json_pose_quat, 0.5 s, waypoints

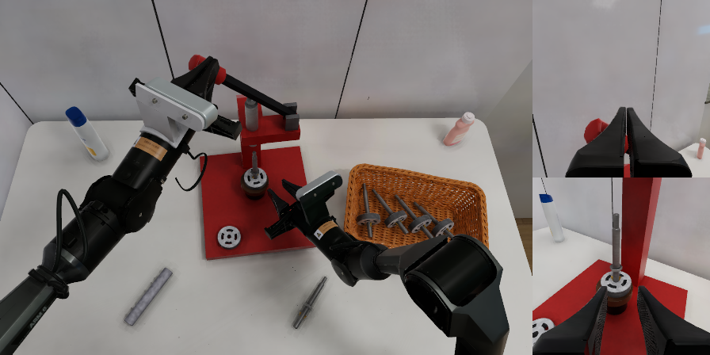R 399 -33 130, 79 57 -25, 59 -81 0, 29. L 419 73 475, 87 -47 13, -47 -88 0, 0. Camera 6 5 927, 47 -1 -88, -2 -100 0
{"right": {"position": [0.399, -0.033, 0.130], "rotation": [0.191, -0.751, -0.242, -0.584], "gripper": 0.029}, "left": {"position": [0.419, 0.073, 0.475], "rotation": [0.184, 0.639, -0.160, 0.729], "gripper": 0.000}}

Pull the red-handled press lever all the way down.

{"right": {"position": [0.392, -0.040, 0.128], "rotation": [0.184, -0.765, -0.246, -0.565], "gripper": 0.030}, "left": {"position": [0.449, 0.085, 0.441], "rotation": [0.159, 0.666, -0.150, 0.714]}}
